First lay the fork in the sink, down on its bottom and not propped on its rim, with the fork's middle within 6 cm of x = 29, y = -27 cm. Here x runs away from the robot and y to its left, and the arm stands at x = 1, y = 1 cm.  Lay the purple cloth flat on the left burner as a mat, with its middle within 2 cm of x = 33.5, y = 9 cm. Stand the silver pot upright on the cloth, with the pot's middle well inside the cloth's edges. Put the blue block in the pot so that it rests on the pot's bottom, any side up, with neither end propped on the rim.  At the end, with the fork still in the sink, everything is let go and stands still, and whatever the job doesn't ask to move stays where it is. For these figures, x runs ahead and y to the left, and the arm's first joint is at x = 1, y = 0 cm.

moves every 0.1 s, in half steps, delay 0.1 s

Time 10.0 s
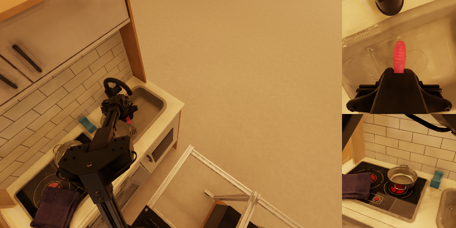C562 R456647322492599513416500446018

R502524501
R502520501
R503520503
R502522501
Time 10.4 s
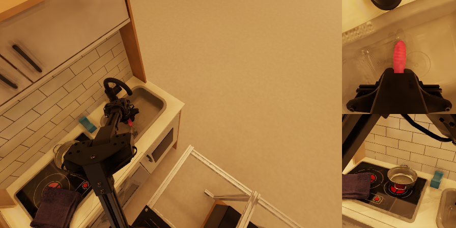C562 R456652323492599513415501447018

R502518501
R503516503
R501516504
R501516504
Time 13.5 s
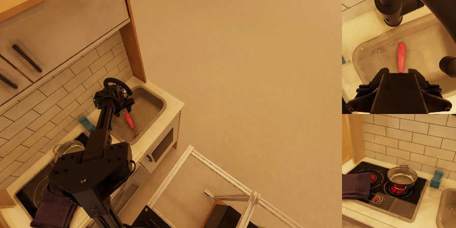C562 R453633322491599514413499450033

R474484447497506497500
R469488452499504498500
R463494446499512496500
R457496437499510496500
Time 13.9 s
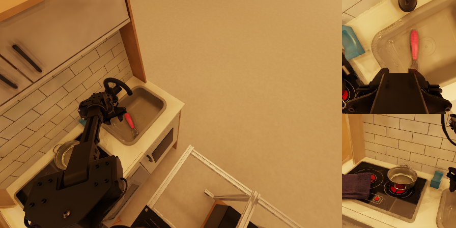C562 R448630311492599510409497459033

R451496438499508498500
R453496440499510498500
R455496439499510496500
R455496437499508496500
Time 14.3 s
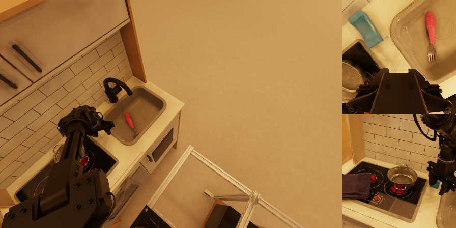C562 R440630299494600507405497470033

R453496438501508498500
R455498437501508498500
R455496439499508498500
R455498437499508498500
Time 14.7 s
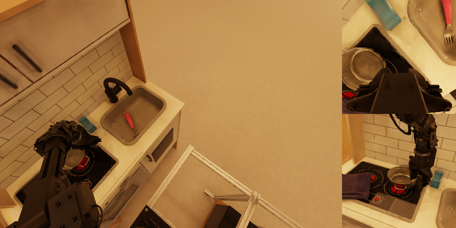C562 R431630288496600506402497481033

R456498435499508498500
R458498434499508498500
R459498436499510498500
R459498436499508496505
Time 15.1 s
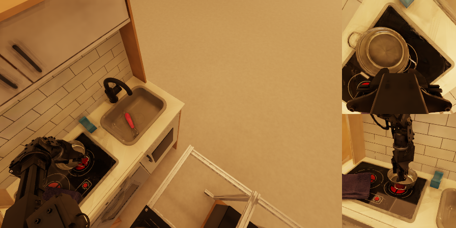C562 R422630276496600504400496493033

R459498436499508496505
R459498436499508498500
R460500434499508496500
R458498434499508498500
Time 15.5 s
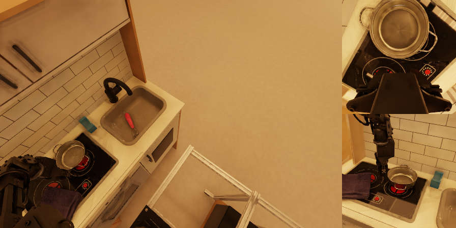C562 R414630265496600503400496504038

R459498436499508498500
R476498457
R480504464499504496500
R476504463497510497500
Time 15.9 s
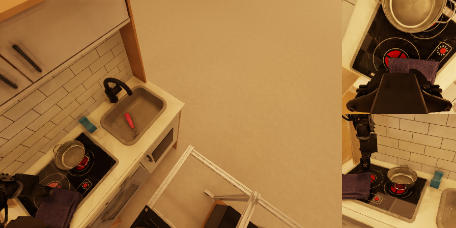C562 R407629255496600502401495511038

R475504461498508499500
R484504471
R490510478
R489514482499502498500
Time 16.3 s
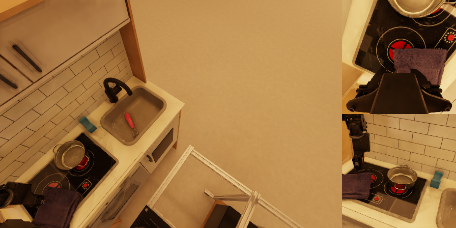C562 R403630250497600501401497516038

R489514482
R490512484
R492512486
R492512486
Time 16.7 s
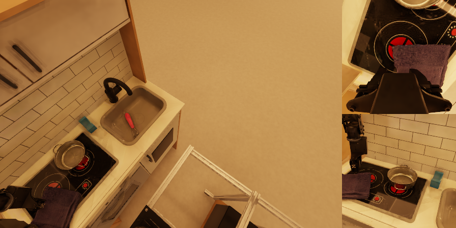C562 R403633248500600500401500517038

R490510486
R491508490
R494504491
R494500493
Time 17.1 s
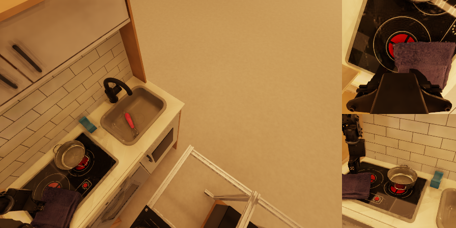C562 R402635247500600500401500517038

R495498495
R496498493
R496498493
R497500497
hold
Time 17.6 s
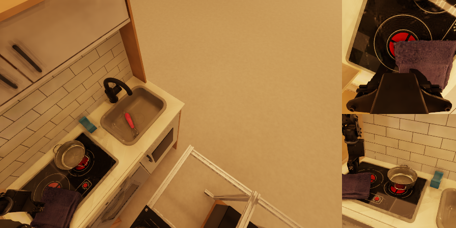C562 R401635246500600500401500516038

hold
hold
R502508499
R502516499
R504520499
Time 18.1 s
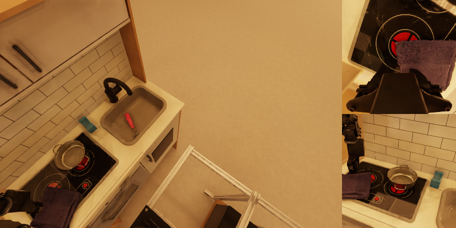C562 R401635246498600501401498517038

R506520498
R508520498
R508520498
R510520497
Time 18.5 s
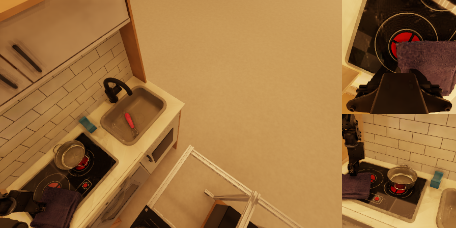C562 R400638246497600501401497517038

R508514498
R508512498499500498462
R506510498499500498462
R506510498499500498477
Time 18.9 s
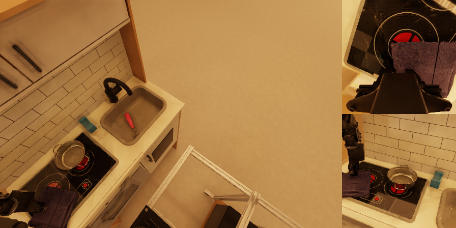C562 R400639246496600501401496517016

R512510497498500494492
R510510497498500494492
R508508498499502496492
R508506498
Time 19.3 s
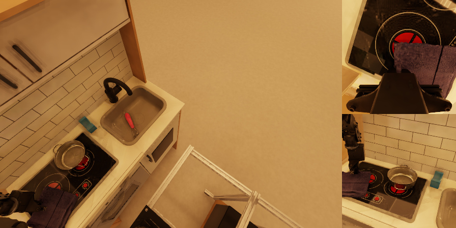C562 R400639246496600501402496517009

R506506498
R506504498
R504502499
R502504501
R502504499
hold
R490480511
R479460522
R474462536
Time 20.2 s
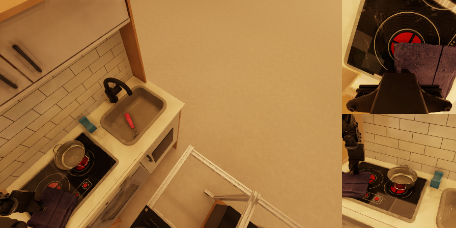C562 R400639246499600501402499517009

R468468545502500508492
R468476550502500508492
R468482545502502508492
R471486539502502506492
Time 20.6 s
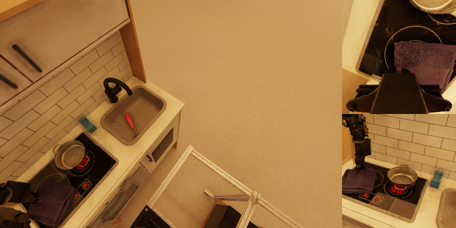C562 R397637252500600500402500517009

R480484528502500506492
R481488522502500508492
R481488522502500508492
R479490522502500508492
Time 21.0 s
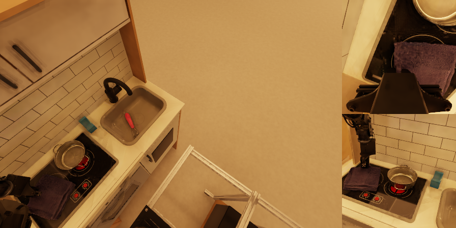C562 R395638256500600500402500517009

R481490522502502508492
R481488522504500507492
R481490522504500507492
R481490522502500506492
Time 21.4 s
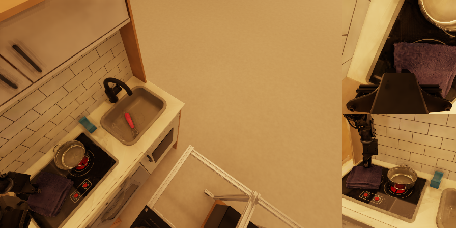C562 R393639258499600500402499518009

R486490518
R491490513
R493488512
R491488513
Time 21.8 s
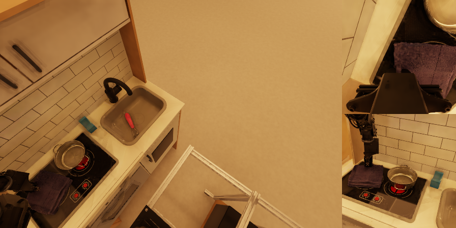C562 R391639259499600501401499517009

R491488513502502506516
R493488512502502506516
R496490509501500504511
R495492505
R496492501
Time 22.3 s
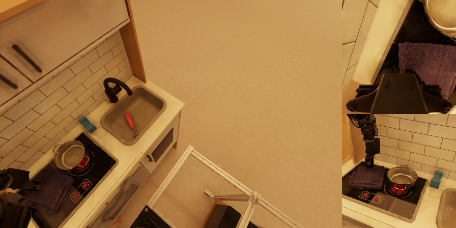C562 R391639260498600501402498517023

R496494501
R496496501
R498494501
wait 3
R489472507
R482446509
R509454518501492502500
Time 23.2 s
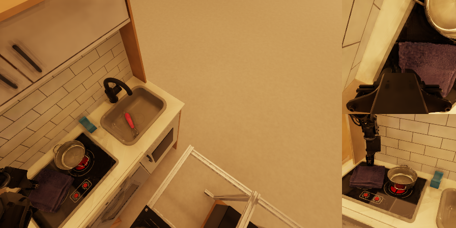C562 R390636261499600500402499517023

R541476522501484502500
R551484530499478504500
R547488537497470505500
R547492544500470506506
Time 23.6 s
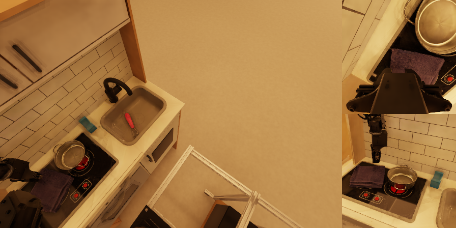C562 R397631265498600499400498500023

R549492547500470506506
R551492547498470507505
R552492548500472506500
R552494548500472506500
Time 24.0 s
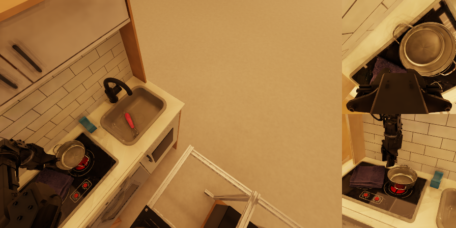C562 R406629274495600496404494474030

R551494547500472506500
R551496547500472506505
R546496542500472506505
R531498525499486502500
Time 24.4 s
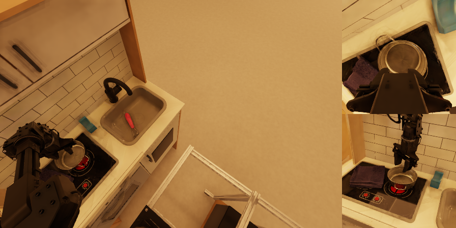C562 R416628283490599495414489451033

R526502520499484502500
R526504520499474504500
R523504517499484502500
R518512512
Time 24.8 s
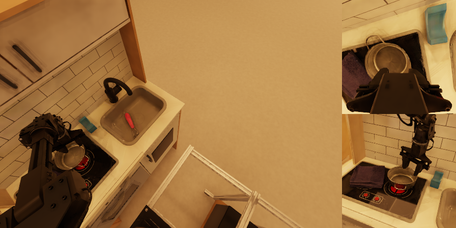C562 R421628288488599494423487438035

R510518506
R507518502
R508518500
R508518500
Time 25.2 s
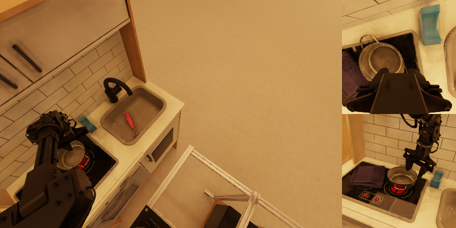C562 R423629290487599494424486437035

R507520502
R507518504
R506514500
R504510499
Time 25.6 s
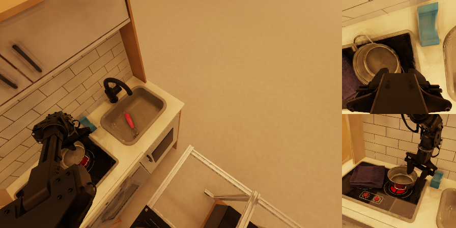C562 R424631291488599494423486437035

R501506498
R501504498
R501504498
R501504498
R499504498
hold
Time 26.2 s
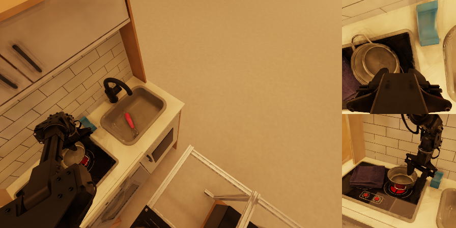C562 R424632291488599493423486437035

hold
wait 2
R494506500500486500500
R488512501500472500500
R488518501499482498500
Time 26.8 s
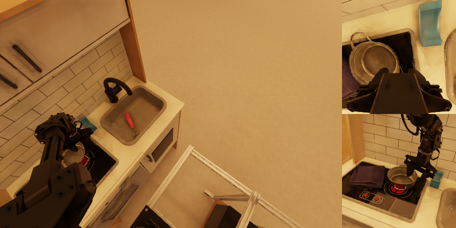C562 R424633290489599492428486432035

R492518502
R494516500
R494514500
R494514500
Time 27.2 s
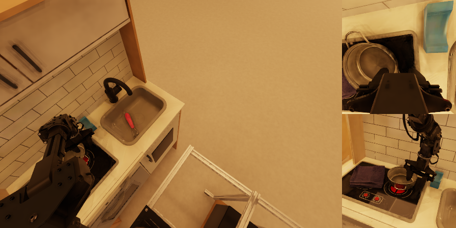C562 R423637291490599491430486430035

R495514497
R496512499
R496508499
R495504497
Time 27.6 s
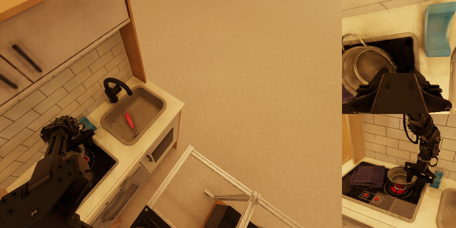C562 R423640291490599492430487430035

R495500497
R496498499
R496500499
R496500499500498500465
R497498497500498500465
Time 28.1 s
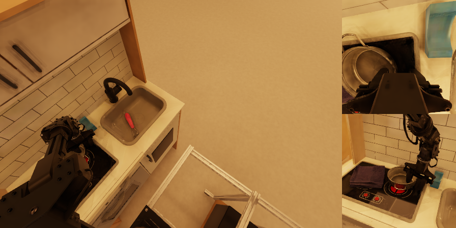C562 R423640291490599492430487429027

R498498499501500502480
R501498502501500502495
R499498502500500500495
R500500500500500500495
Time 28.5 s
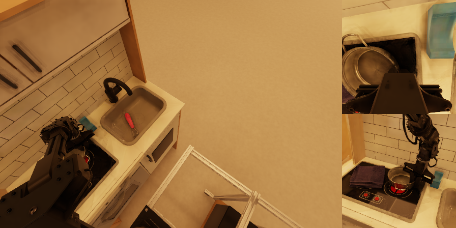C562 R423640291490599491431487429006

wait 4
R494474508
R488446516
R484440496
R486446471
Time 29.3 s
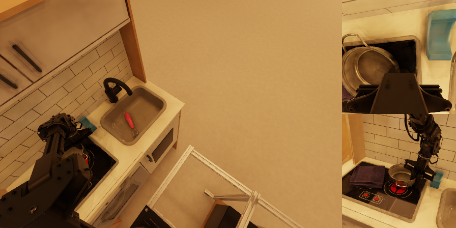C562 R421637292490599490431486429006

R484460446
R483474428
R479484429
R475488436
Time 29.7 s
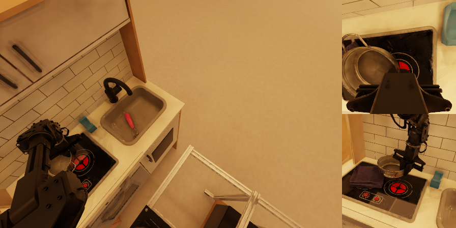C562 R418630281490599490431486429006

R473490437
R474494439
R484494461
R486502471
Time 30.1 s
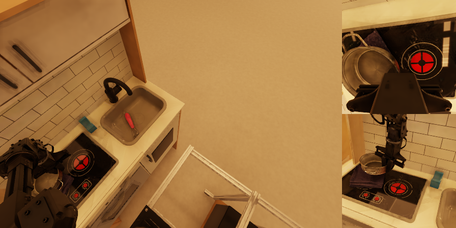C562 R413629269491599489432486428006

R485510473
R486512471
R490508478
R497512490
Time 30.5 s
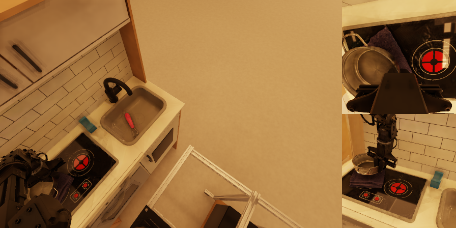C562 R411631264490599490432486428006

R499518496
R499518498
R499516498
R499516498
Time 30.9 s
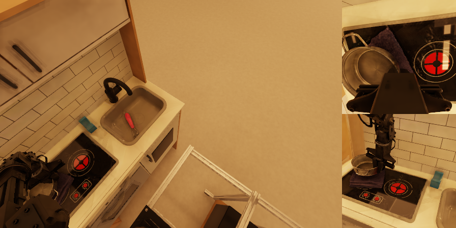C562 R410632264489599492432486428006

R499514498
R501514498
R499508498
R499504498
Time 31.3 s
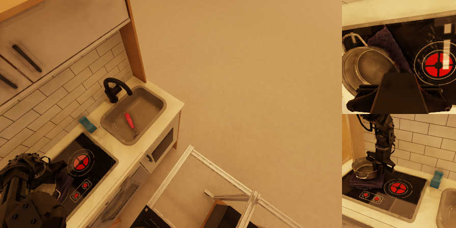C562 R410635264489599491432486428006

hold
hold
R498500499500500500525
R498500499500500500525
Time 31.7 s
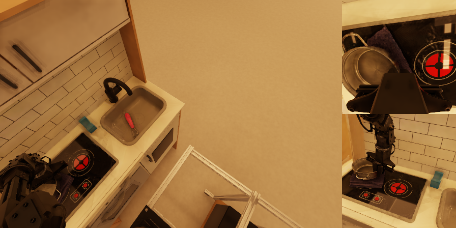C562 R410635264489599491431486428009

R500500500500500500517
hold
hold
hold
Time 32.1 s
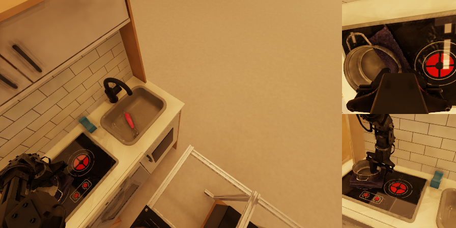C562 R410635264489599491432486428029

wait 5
R494472510
R489444520
R507448535
R529462548504498499500
R536482565505500495507
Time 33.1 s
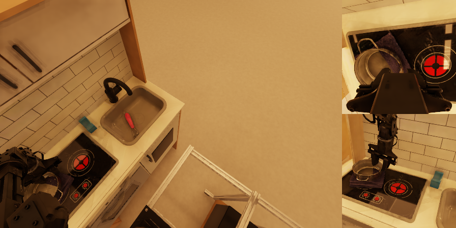C562 R409629267489599490432485428029

R530496575506498492507
R526506576506498492508
R528510575504498493505
R529514573504498493506
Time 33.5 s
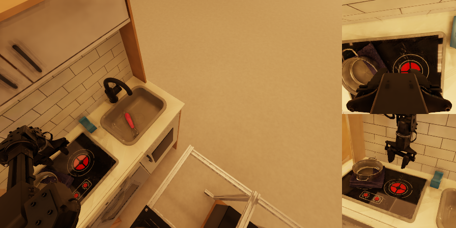C562 R413626281489599496433489426038

R529512573504498493500
R529512573502498491506
R527512573504498491500
R520510546502500493500
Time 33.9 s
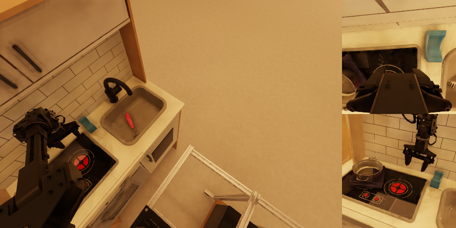C562 R417628295492600499434494425046

R520510538500500494505
R519508541502496493505
R522508544502498493500
R520508530
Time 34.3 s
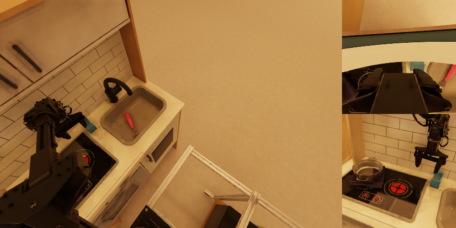C562 R419629303494600501435497424051

R516510523
R513512519
R515512519500498494500
R515510517500498494500
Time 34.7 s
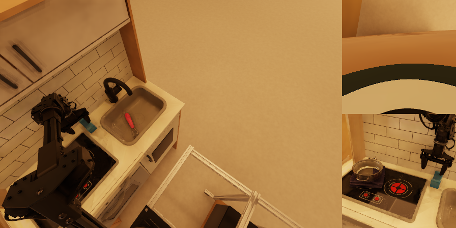C562 R420631307494600502435498424051

R514510515
R515510517
R515510517
R514506513
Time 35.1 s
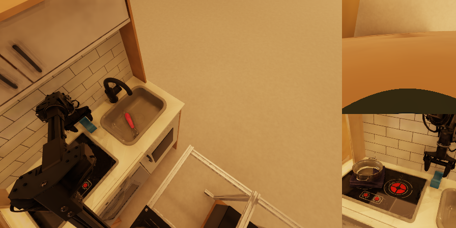C562 R421632310495600502435498424051

R512504507
R511502503
R511502503
R511502503
